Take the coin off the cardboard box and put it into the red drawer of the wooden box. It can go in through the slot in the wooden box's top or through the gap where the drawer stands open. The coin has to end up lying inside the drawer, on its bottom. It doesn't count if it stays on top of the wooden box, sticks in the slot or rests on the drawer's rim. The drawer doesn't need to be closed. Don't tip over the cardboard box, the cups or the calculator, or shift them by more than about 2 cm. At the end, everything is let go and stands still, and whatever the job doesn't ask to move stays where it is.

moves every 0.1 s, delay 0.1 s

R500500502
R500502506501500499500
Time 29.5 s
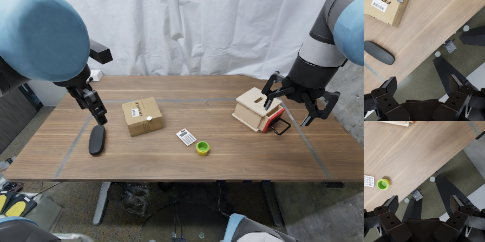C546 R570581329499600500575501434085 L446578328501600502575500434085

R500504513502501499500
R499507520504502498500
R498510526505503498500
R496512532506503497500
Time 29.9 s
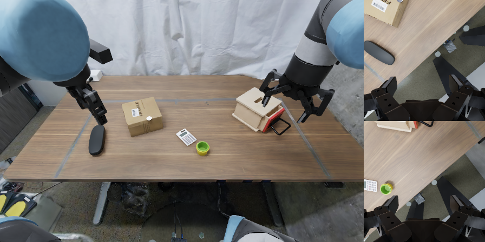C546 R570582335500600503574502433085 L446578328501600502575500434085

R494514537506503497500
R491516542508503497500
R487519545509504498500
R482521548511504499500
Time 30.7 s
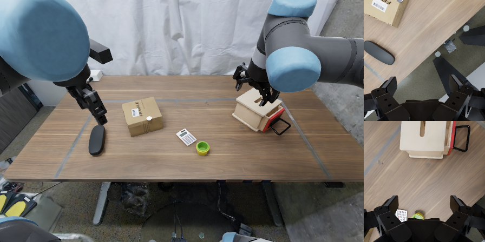C546 R559593367506596528568517429085 L446578328501600502575500434085

R455526544514505503500
R450527540514505505500
R447527535515505506500
R443527529514504508500
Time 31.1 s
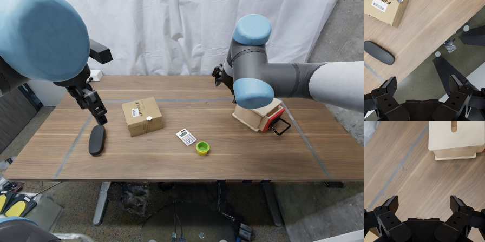C546 R542601382503589545562534429085 L446578328501600502575500434085

R441526523514503509500
R439526516513503510500
R438525510513503511500
R438524503512503512500
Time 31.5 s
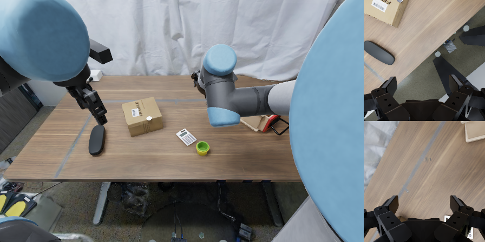C546 R521609390495580560554553434085 L446578328501600502575500434085

R440523498512502513500
R442522492511501513500
R446520488510501513500
R450518484508500513500
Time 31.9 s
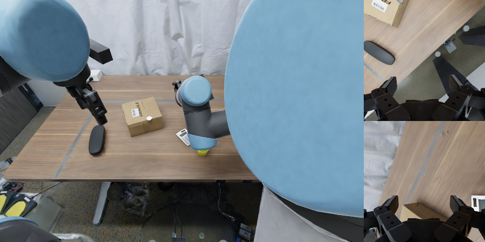C546 R500616389484568572542571443085 L446578328501600502575500434085

R454517482507500512500
R459516480506499512500
R463514479505500511500
R469512479504499510500
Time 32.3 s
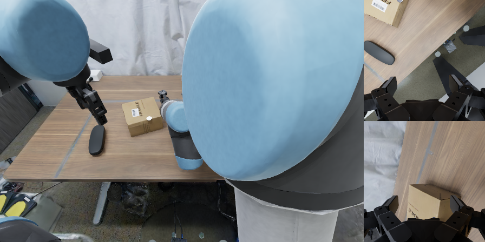C546 R484620383474557578529581450085 L446578328501600502575500434085

R474510481503499508500
R480509484502499507500
R486508487501500505500
R492506491501500503500
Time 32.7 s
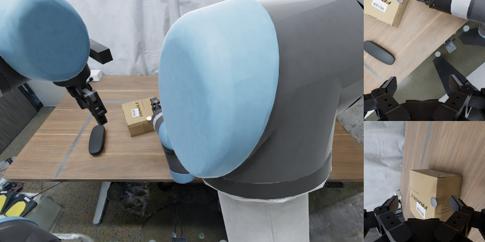C546 R475623377468551580521586453085 L446578328501600502575500434085

R497505495
R499504497
R500503498
R500503498
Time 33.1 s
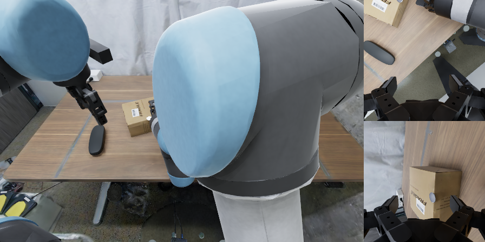C546 R474623375467549580519587454085 L446578328501600502575500434085

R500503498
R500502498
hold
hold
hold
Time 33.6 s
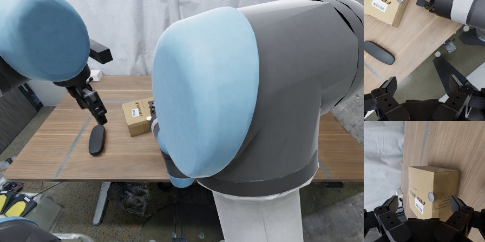C546 R474624375467550580519587454085 L446578328501600502575500434085

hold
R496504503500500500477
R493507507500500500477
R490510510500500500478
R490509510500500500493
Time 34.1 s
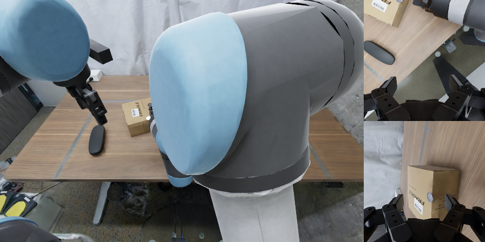C546 R472625376467550580519587454069 L446578328501600502575500434085

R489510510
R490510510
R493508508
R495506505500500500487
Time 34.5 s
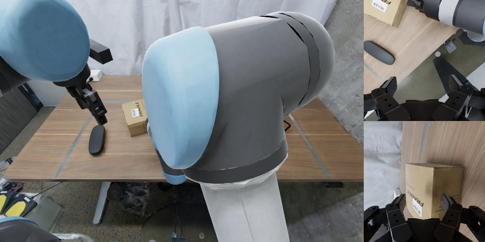C546 R469628379467550580519587454062 L446578328501600502575500434085

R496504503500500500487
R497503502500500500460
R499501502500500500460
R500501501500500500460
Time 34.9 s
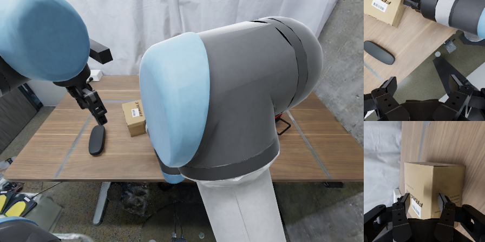C546 R467630380467550580519587454040 L446578328501600502575500434085

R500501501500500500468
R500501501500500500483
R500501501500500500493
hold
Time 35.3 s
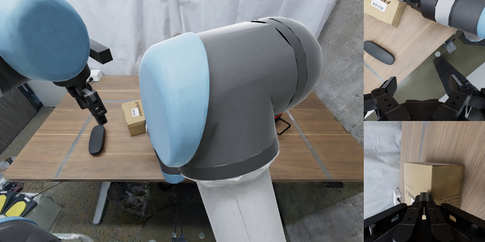C546 R467630380467550580519587454001 L446578328501600502575500434085

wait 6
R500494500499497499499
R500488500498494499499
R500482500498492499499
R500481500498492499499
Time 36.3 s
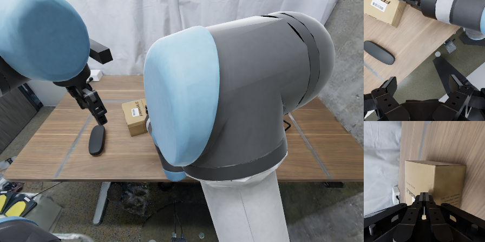C546 R467629381465551578522586454001 L446578328501600502575500434085

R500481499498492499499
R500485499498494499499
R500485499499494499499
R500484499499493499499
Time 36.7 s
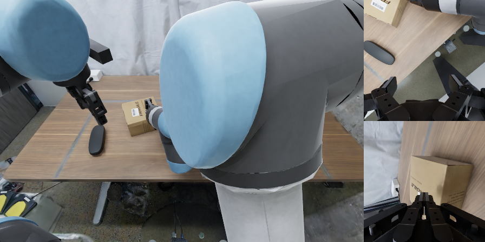C546 R467623381458554573527584454001 L446578328501600502575500434085

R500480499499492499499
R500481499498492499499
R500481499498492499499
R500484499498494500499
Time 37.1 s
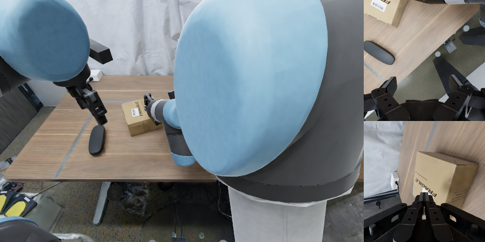C546 R467617380452556567533583455001 L446578328501600502575500434085

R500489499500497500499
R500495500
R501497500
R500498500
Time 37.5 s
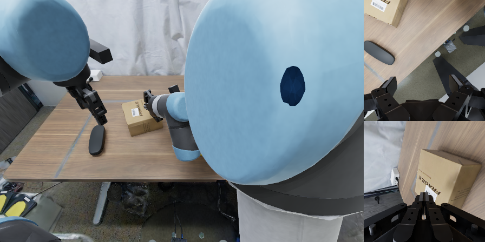C546 R467615380449557565535582455001 L446578328501600502575500434085

hold
R500498500
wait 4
R504496497495501498540
R509493494491502495540
R512490492488503493540
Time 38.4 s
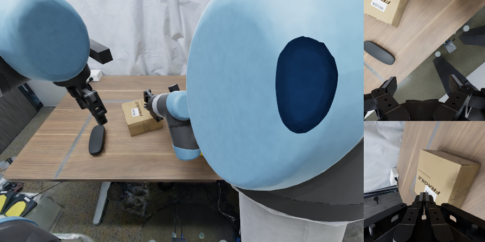C546 R467614380451560563536580453008 L446578328501600502575500434085

R509493496492502495537
R508492496492502495525
R509492496491502495513
R512488494488503493500
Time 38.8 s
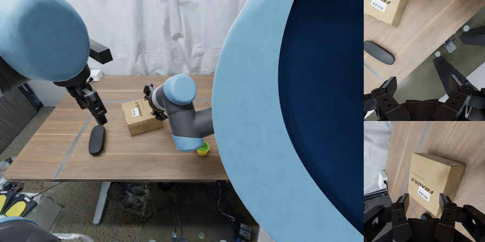C546 R471612378457570557541571443051 L446578328501600502575500434085

R508492496492502496500
R508491496492502496500
R509492495491502495500
R513489494488503493500
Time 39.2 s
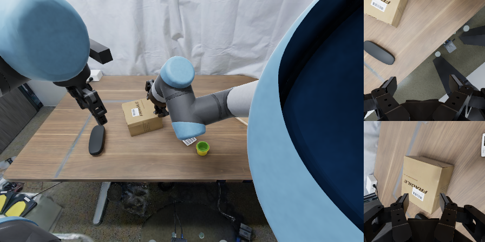C546 R474609376464579549544561434052 L446578328501600502575500434085

R509492496492502495500
R509492496492503496500
R509491496491503495500
R513488494489503493500
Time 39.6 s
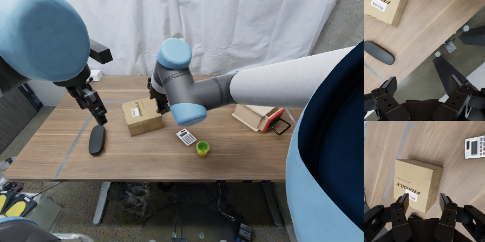C546 R478606374471587540546549426052 L446578328501600502575500434085

R509492497492502495500
R509492496492502495500
R509492496491503495500
R512489494489503493500
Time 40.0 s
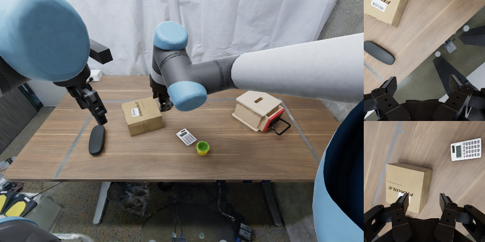C546 R482603372479593530547536419052 L446578328501600502575500434085

R508492496492502496500
R509492496492502495500
R510492496491503495500
R513489494488504493500
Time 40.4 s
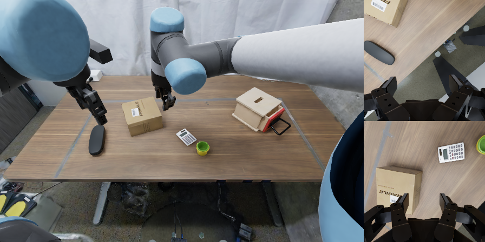C546 R485601370487597520547524415052 L446578328501600502575500434085

R508493496492502496500
R508494496492502495500
R510494496491502495500
R513491494487503493500
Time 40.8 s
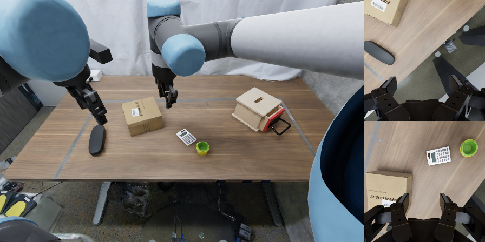C546 R489597368494599509545511411052 L446578328501600502575500434085

R509495496491502495500
R504499499496502497500
R501502502
R500502502
